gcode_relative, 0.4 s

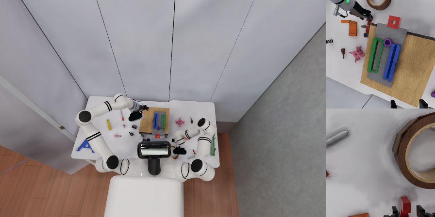R 307 -141 41, 27 -1 -96, 0 100 -1, 35. L 428 119 324, 31 -30 -90, -22 90 -38, 41. Camera -178 -48 1465, 48 2 -88, 6 -100 0

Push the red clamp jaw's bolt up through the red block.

T1 G91 G1 X4.2 Y0.5 Z-19.0 A0.0 B0.0 C0.0 S33.4
T2 G91 G1 X0.0 Y0.0 Z0.0 A0.0 B0.0 C0.0 S42.2
